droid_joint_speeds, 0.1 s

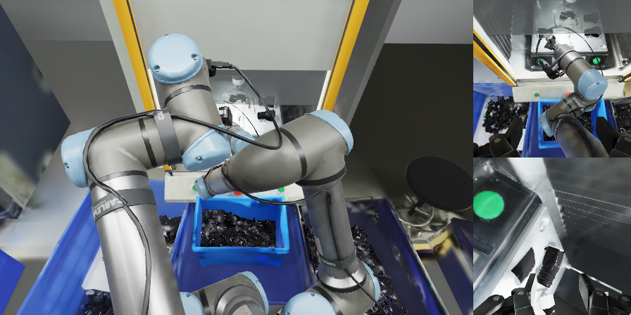R joints -57 -125 -111 30 82 -107, 720 109 56, 82 40 -41, 21 46 86, 55. L joints -68 -56 -104 -84 80 20, 381 104 345, 48 -3 -88, -3 -100 2, 87. Camera -139 20 844, 64 0 -77, 0 -100 1

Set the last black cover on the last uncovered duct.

[0.42, 0.01, 0.03, -0.26, -1.16, 2.07, 0.37, 0.00, 0.00, 0.00, 0.00, 0.00, 0.00, 0.01]
